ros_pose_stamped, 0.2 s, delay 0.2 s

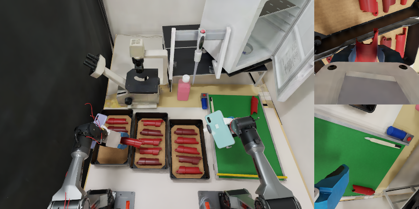R 318 -325 161, 45 -13 -88, 85 35 38, 48. L 257 203 123, 33 -26 -91, 91 -18 38, 33. Camera -117 25 1007, 56 2 -83, 1 -100 -2
right_pose: {position: {x: 0.3184, y: -0.3254, z: 0.1614}, orientation: {x: 0.563, y: 0.790, z: 0.079, w: 0.230}}
right_gripper: {position: 0.0477}
left_pose: {position: {x: 0.2566, y: 0.2027, z: 0.1235}, orientation: {x: 0.766, y: 0.605, z: 0.049, w: 0.211}}
left_gripper: {position: 0.0331}

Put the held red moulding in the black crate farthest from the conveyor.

right_pose: {position: {x: 0.3581, y: -0.3688, z: 0.1624}, orientation: {x: 0.464, y: 0.853, z: 0.041, w: 0.234}}
right_gripper: {position: 0.0491}
left_pose: {position: {x: 0.2525, y: 0.2466, z: 0.1163}, orientation: {x: 0.746, y: 0.637, z: 0.048, w: 0.188}}
left_gripper: {position: 0.0264}
